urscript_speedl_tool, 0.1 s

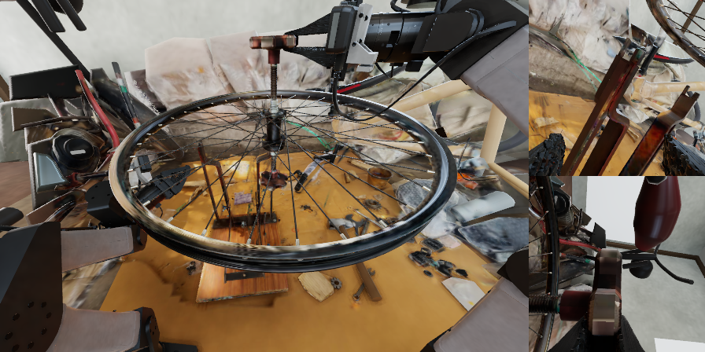R 45 -40 349, -98 -4 21, 1 -99 -13, 16. L -254 246 450, 56 -23 80, 66 -47 -59, 62. Camera 556, -2 52 85, 100 4 0

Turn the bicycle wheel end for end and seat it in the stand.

speedl(in_tool([0.003, 0.001, -0.001, 0.00, 0.00, 0.00]), a=5) # right
rq_move(255) # right
speedl(in_tool([-0.135, 0.088, 0.022, 0.03, -0.04, -0.36]), a=5) # left
rq_move(88) # left
